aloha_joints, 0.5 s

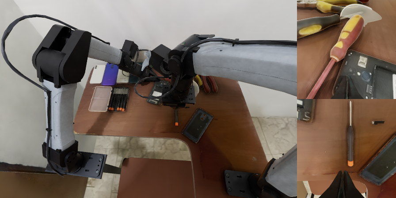R joints 51 107 85 -67 0 49, 222 -38 94, 0 0 -100, 2 -100 0, 2. L joints -16 132 81 -16 58 52, 403 42 21, -4 -87 -49, -99 -5 16, 0. Camera -17 7 542, 50 11 -86, 11 -99 -6
[-0.287, 2.297, 1.415, -0.278, 1.012, 0.911, 0.00, 0.887, 1.874, 1.481, -1.171, 0.001, 0.863, 0.02]

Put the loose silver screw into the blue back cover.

[-0.286, 2.304, 1.419, -0.284, 0.976, 0.906, 0.00, 0.836, 1.634, 1.051, -1.001, 0.001, 0.995, 0.00]
